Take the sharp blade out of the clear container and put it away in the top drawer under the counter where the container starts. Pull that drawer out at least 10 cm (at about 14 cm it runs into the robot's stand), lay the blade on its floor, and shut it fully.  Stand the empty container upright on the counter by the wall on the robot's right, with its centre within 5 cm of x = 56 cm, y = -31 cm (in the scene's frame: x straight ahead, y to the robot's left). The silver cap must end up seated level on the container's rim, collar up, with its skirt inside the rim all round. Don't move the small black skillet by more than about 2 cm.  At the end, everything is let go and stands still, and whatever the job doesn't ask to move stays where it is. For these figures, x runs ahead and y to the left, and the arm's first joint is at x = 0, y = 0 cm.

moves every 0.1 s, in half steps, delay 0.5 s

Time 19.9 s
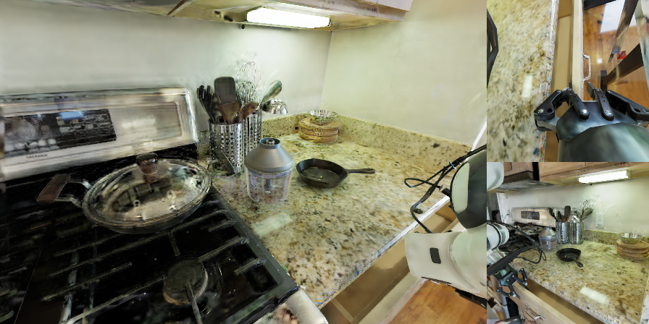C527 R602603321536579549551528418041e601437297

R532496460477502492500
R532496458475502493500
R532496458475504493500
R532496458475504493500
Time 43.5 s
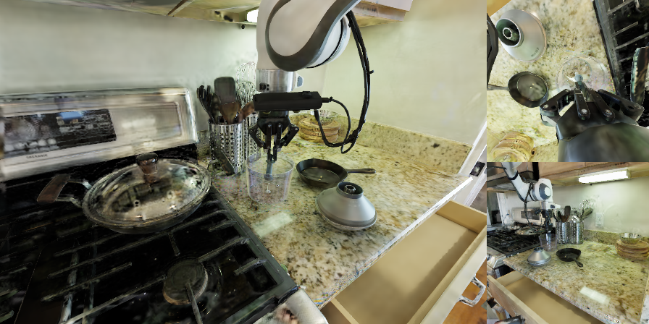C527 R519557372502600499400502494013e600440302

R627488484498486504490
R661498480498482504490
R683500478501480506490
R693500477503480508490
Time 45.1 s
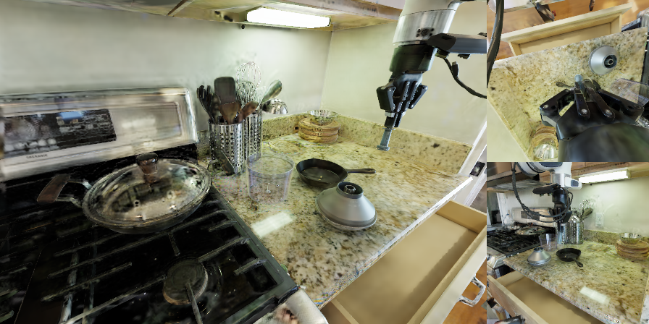C527 R596536370500600494405498469013e633423269

R659518480504478504490
R642534476502480504490
R609564470502486504490
R585590466502488504490
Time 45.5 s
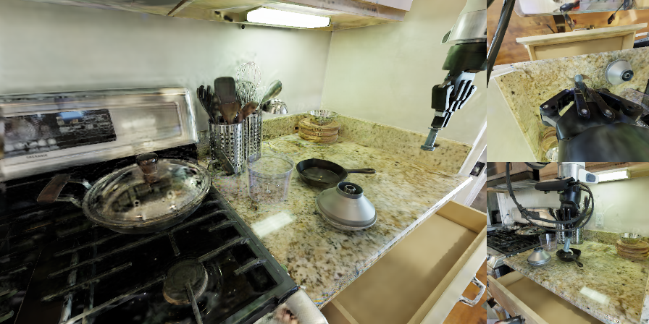C527 R623536368496600495408494461013e639423262

R561616469502492502490
R545634471502494500490
R532638476
R522638483502496500490
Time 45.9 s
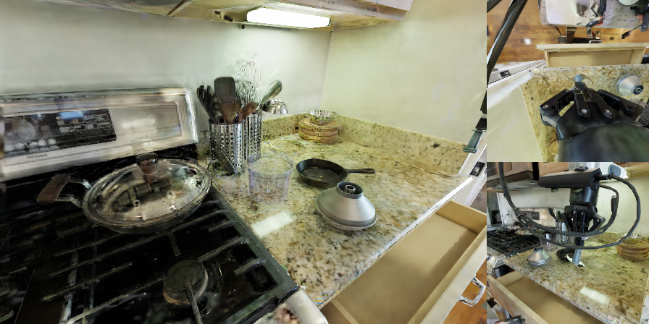C527 R648538366493600495412492453013e643423260

R511632495
R506630503
R507628507
R511630509504498496490
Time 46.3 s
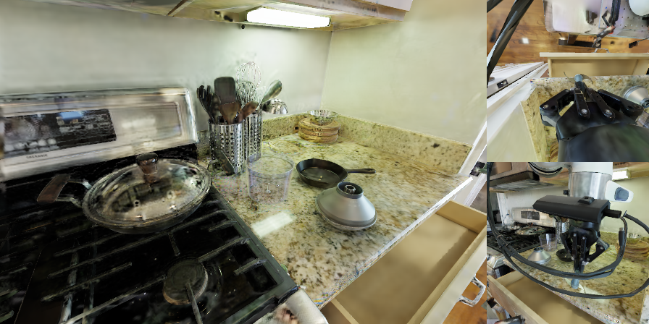C527 R658552360492599493414489451013e644424265

R515630508503498494490
R519630508503496492490
R521620512503496492490
R525610511503496492490
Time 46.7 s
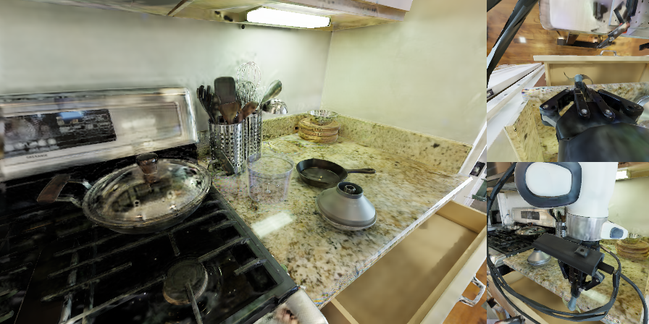C527 R659568357490599493414487451013e642424277

R528588513503498492490
R530570513503498492490
R528554513503500494490
R526546513505500493490
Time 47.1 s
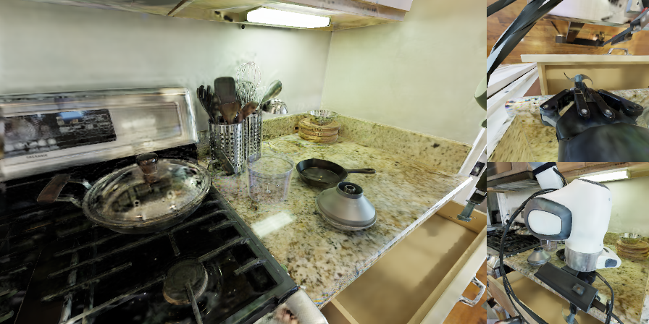C527 R657585357488599494414486451013e635429296

R525530511505500493490
R525518509505500493490
R523510508505500491490
R523504508505500491490
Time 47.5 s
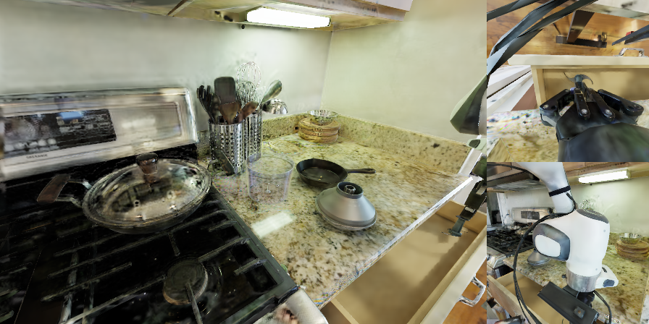C527 R657600357488599492415486450012e633438311

R521502508505498493490
R521502506505500493490
R519502504503500494490
R512502501
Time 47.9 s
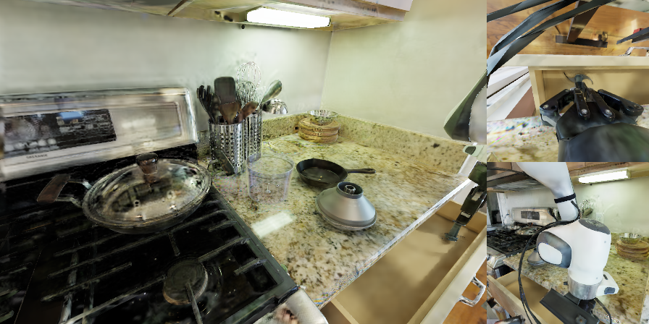C527 R657605357488599492415486450012e634441316

R506502499
hold
hold
hold
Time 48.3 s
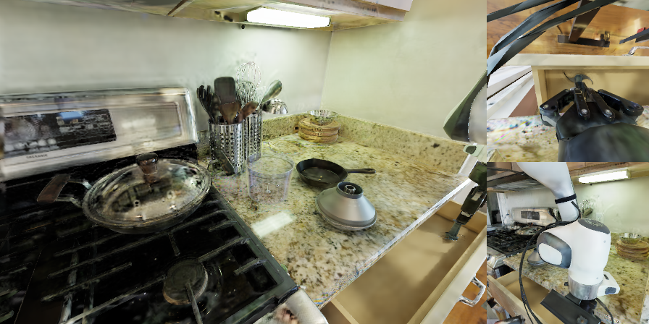C527 R659605358490599494414488450012e634441316

hold
R500498500500500500522
R500498500500500500522
R500498500500500500521
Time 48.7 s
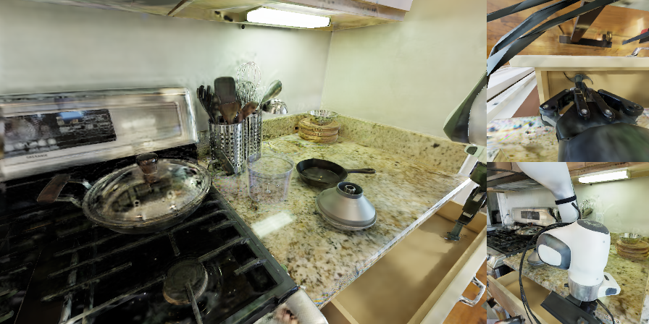C527 R660605358491599494414490450012e634441317

R500498500500500500512
hold
hold
hold
hold
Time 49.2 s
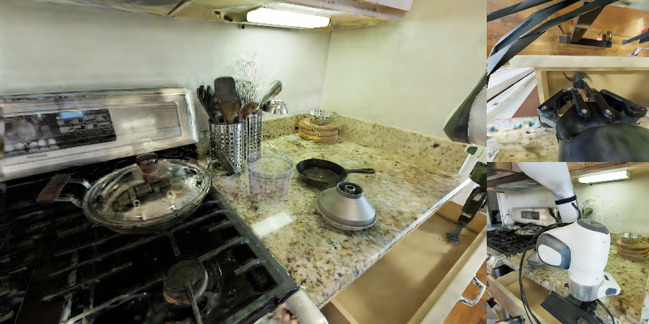C527 R660605358491599494414490450022e634442317

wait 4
R500464500
R500430500
R513420476500500502494
R525422449500502504494
R523440435499502506494
R531464420497502506492
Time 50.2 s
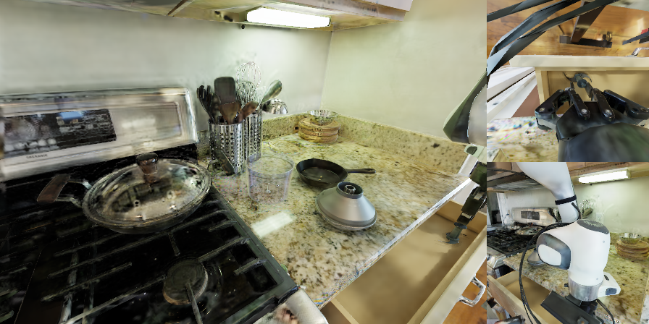C527 R660605358492599494414490449034e633441316

R537480417497502506493
R539492419
R538520427495498513500
R534546440496498521500
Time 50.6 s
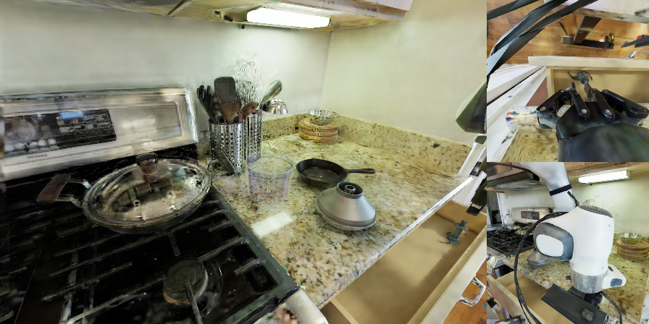C527 R665596358494600496415492448028e634436310

R521550455496498521500
R501566490501498526500
R482574522506498532500
R464562556516498532500
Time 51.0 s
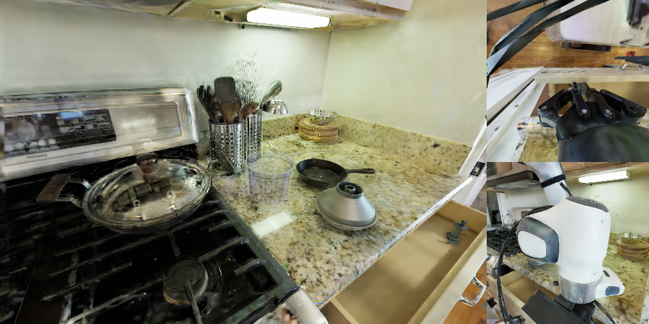C527 R671594348492600495414491450021e638433304

R456548575523498530500e544546551
R449534588531498529500e538536538
R441520603535498528500
R438512610539496528500
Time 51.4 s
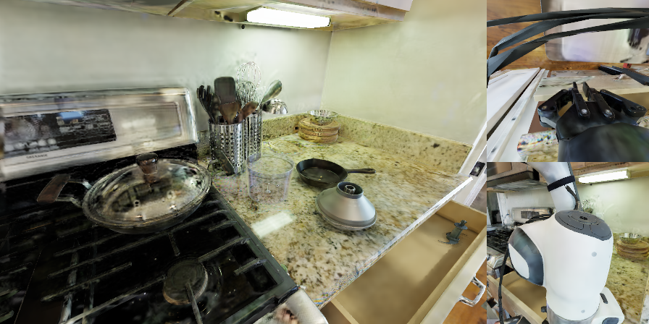C527 R675599341483598495415483449021e644435307

R439508607539498528500
R455506581529498523500
R460506571527498521500
R465508564524498517500
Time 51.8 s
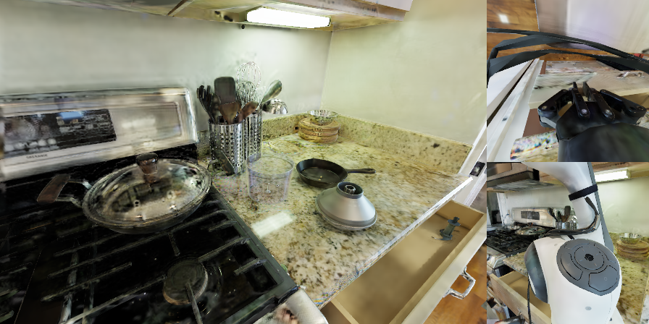C527 R671606348471596505418478447021e649441313

R464508560522500518500
R466508558520500516500
R470506554516500514500
R471506549513500513500
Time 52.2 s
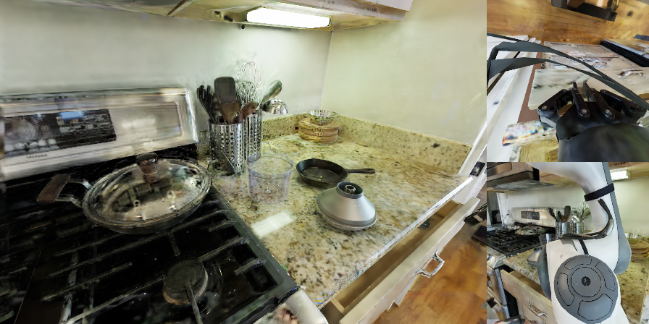C527 R664606360462590520421479443021e652443315

R476506541509500509500
R478504537509500509500
R478504537509500509500
R478504537509500509500
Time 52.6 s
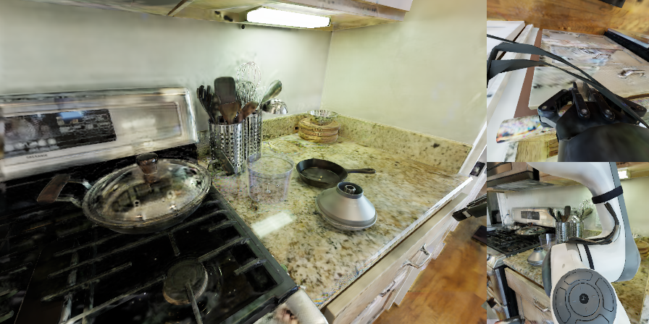C527 R661607365457586527422480441021e654445317

R476504539509502509500
R480504534507502509500
R481504528507500507500
R485504524505500508500
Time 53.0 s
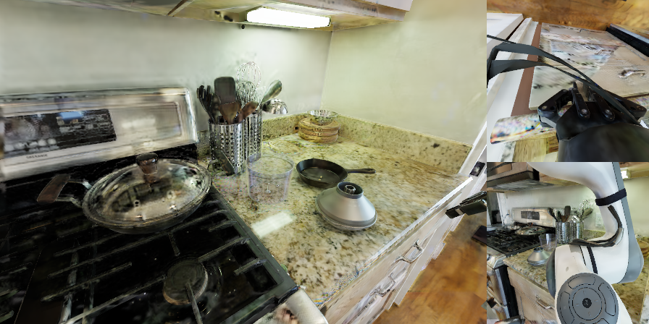C527 R659607368456585529423480440021e655446318

R486502522505500508500
R486502520505502508500
R486502520505502508500
R488502517505500508500
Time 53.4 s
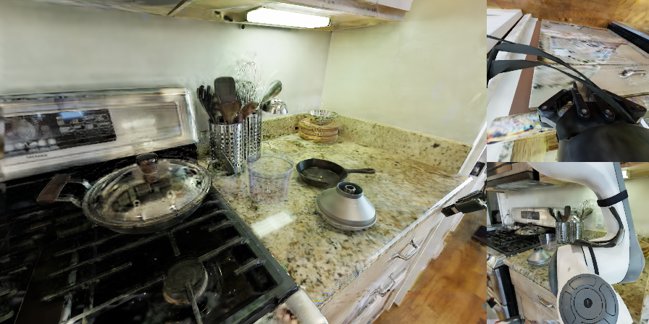C527 R658607370455584531423481440021e655447318

R489502513
R493502511
R493500511
R493498511
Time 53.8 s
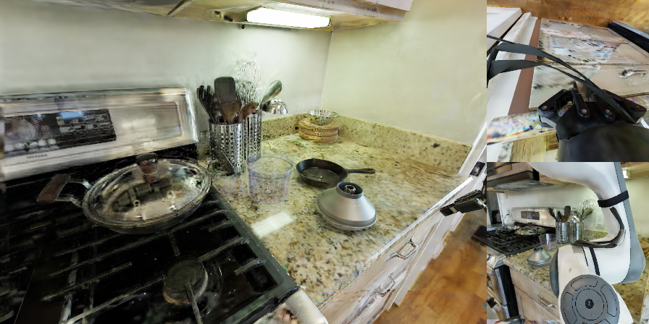C527 R657608371454583531423481440021e655447319

R493496511
R493496511
R493496511
R493496511
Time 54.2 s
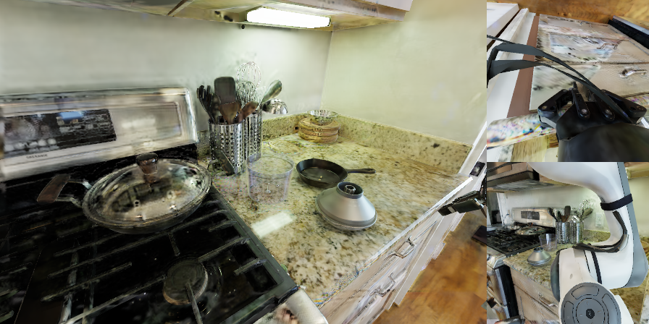C527 R657608372453582533423480440021e657448319

R493496511
R493496511
R493496511
R505494489494500497500
R519490468489500493500
R530482446481500488500
R542472427474500483500
R542446423469502477500
R532422424469504473500
R517400436473504471500
R506386445475504471500
R502384447477506470500
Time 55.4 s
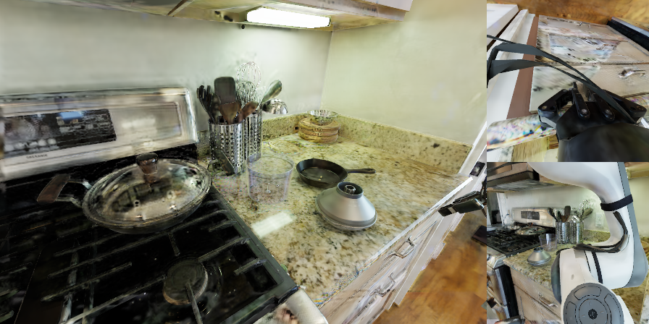C527 R658608371453583531423479440021e657448318

R502388447479506472500
R500394448481508474500
R498402450483508476500
R489408451487506475500
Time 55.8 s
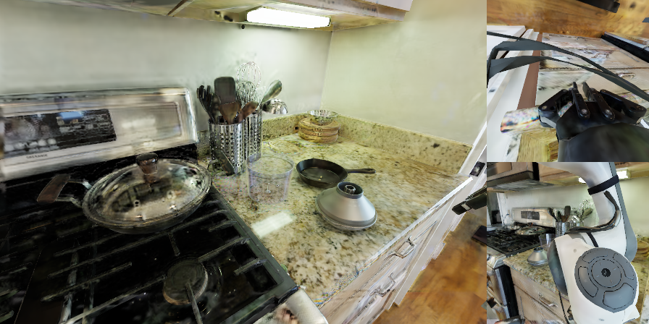C527 R661601367460589520422478442021e652441313

R479410454489504477500
R447408456491500477500
R421406458493496477500
R385404458496490478500
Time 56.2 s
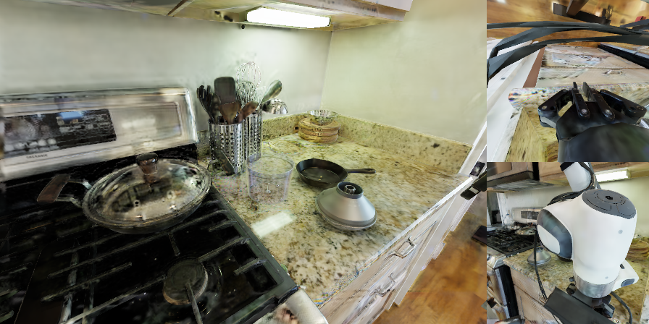C527 R660587366470595511420481443021e644432300

R361404459498486478500
R348406458500484478505
R348410458500482478505
R353420460502480480505
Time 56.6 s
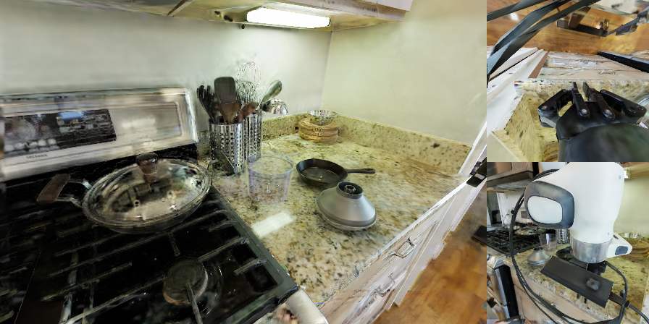C527 R656575364480598504419486443021e639426287

R357430464504478479500
R356446470504476481500
R354456476504474483500
R351472482506472485500
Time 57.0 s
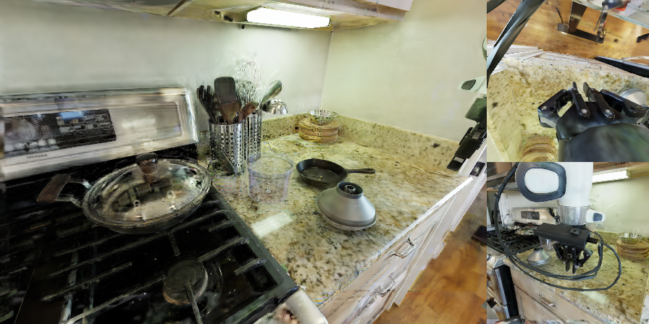C527 R633561363488599500424491436024e633423271

R350484489507470487500
R348496493507468489500e489500544
R347506497505466491500e485500564
R343514501505466491500
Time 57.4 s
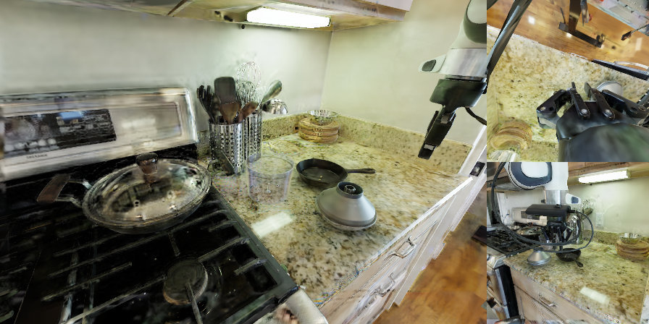C527 R607551360495600500434497425028e629423261

R340518508507466493500
R336520510507466493500
R330520513508466495500
R329520515510466497500
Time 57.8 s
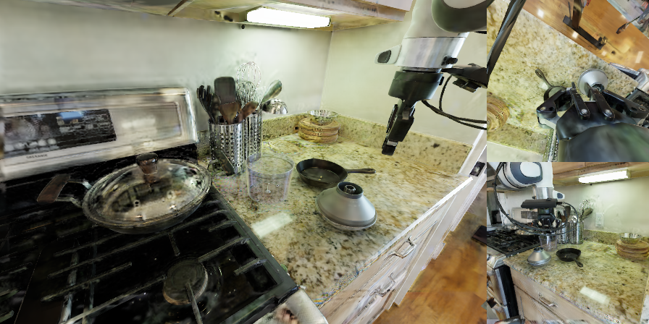C527 R581547357499600503449502414028e626423261

R327520515510466497500
R341520516508468497500
R355520516508472497500
R391518518506478495500
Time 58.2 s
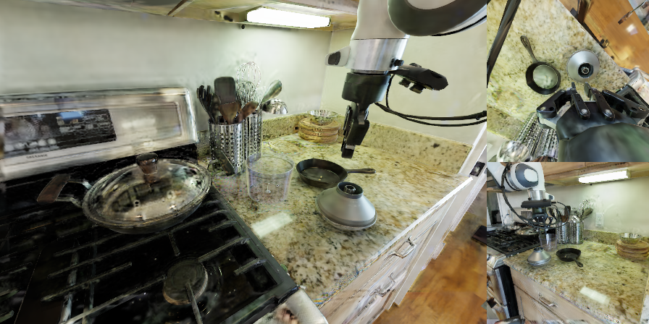C527 R559548355501600505466505406028e623424270

R421516517505484493500
R458512517505492493500
R484510516505498493500
R502506514506502495500
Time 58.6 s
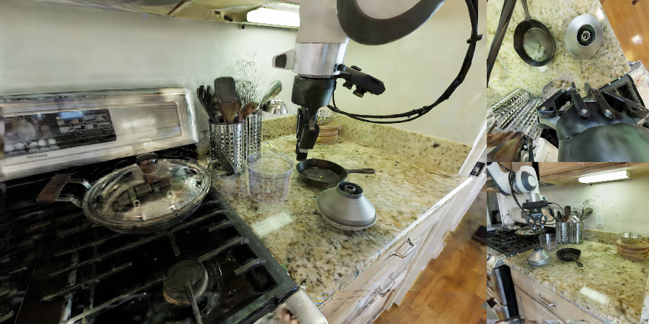C527 R530549354499600509488509401028e615428285

R509504511508504495500
R513502509508504495500
R513502509508504495500
R513502507506502495500
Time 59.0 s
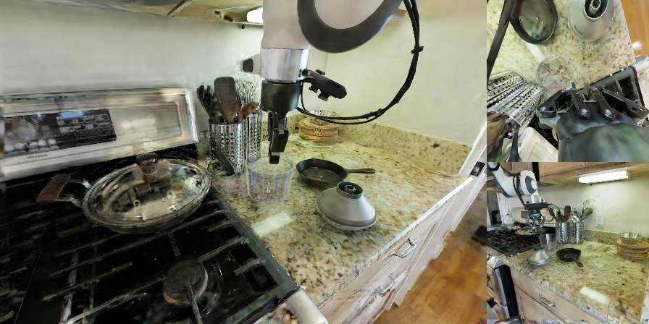C527 R516551355498600508497508400028e610432294

R510502503
R508502501
R506500501
R504500500
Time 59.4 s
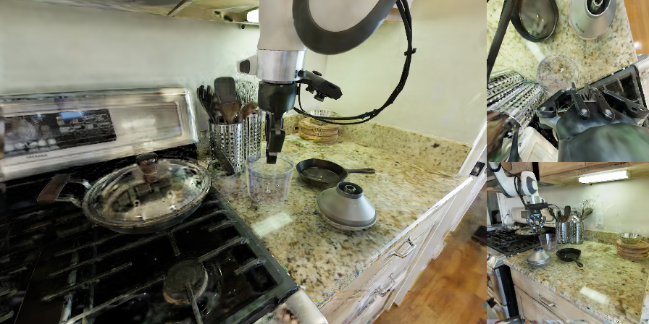C527 R516551356499600509497509400028e609433295

R504500500
hold
hold
hold
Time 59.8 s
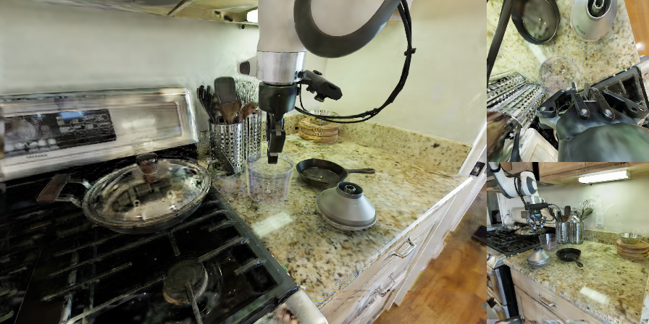C527 R516551357501599511496511401028e609433295

hold
hold
hold
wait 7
R500526496
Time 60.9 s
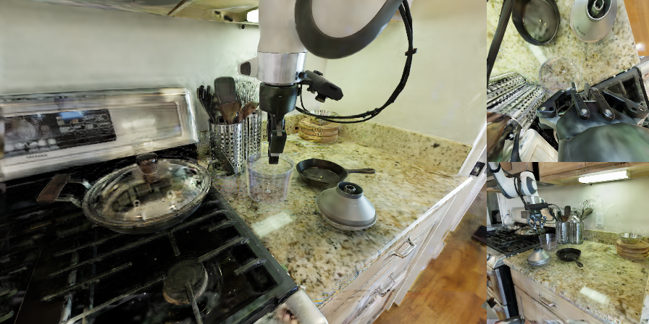C527 R517551357501599511496511401028e609433295

R499552490
R497566492
R493574495
R488574501
R487570506
R485550508
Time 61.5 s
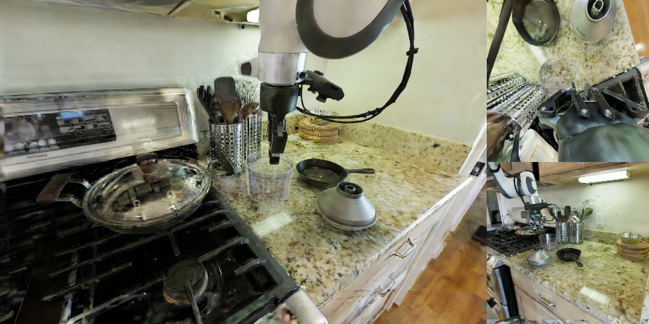C527 R518552356501599511497511401028e609433295

R483532506
R482518504
R482510504
R482508504
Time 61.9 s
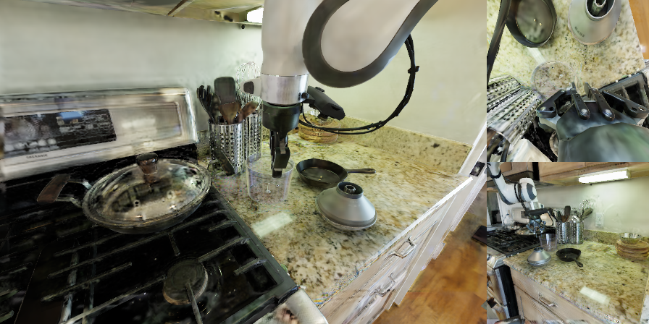C527 R519561355502599512497512401028e607434297

R483508506
R485508506
R489508505
R491506505
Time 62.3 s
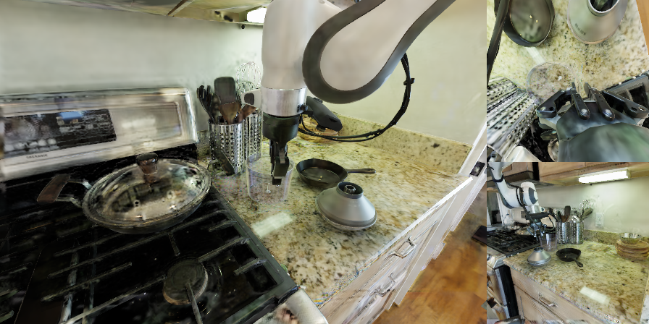C527 R519565355502599511497511401028e606436300

R494502505
R496500502
hold
hold
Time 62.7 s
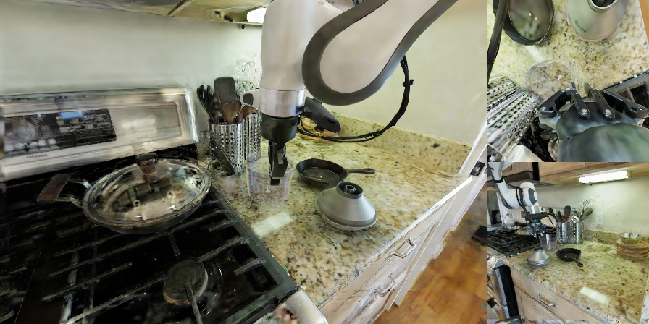C527 R518565355501599511497511401028e606437300

hold
hold
hold
R504498500
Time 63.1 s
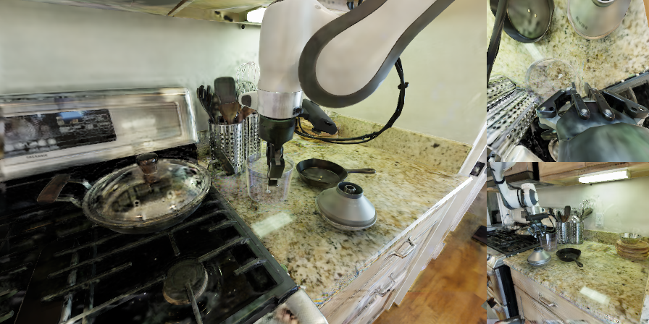C527 R517566356500599511496511401028e605437301

R504498500
R504498500
R504498500
R504498500500500498473
R504498500500500498473
R504498500500500498476
R504498500500500498486
R504498500
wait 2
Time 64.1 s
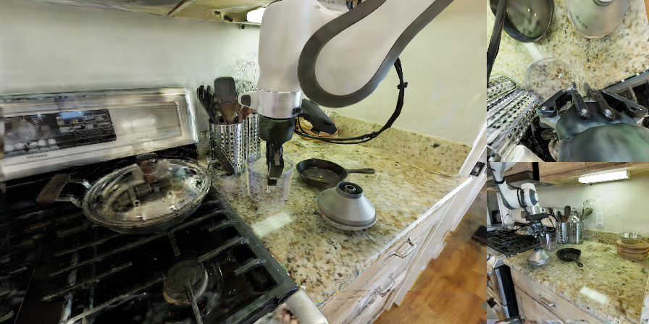C527 R517566356500599511496511401020e605437301

hold
hold
hold
hold
R500472498
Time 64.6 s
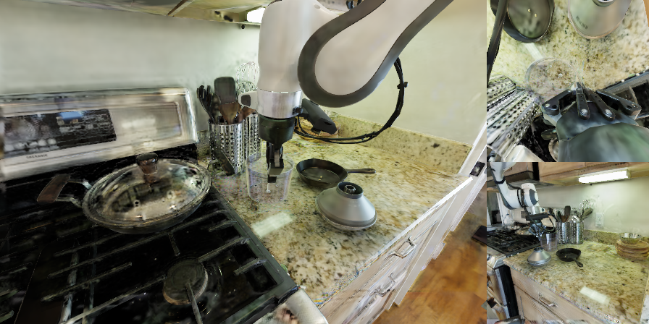C527 R517566356501599511496511401005e605437301

R498446498
R498416498
R494392497
R508392503498502504496
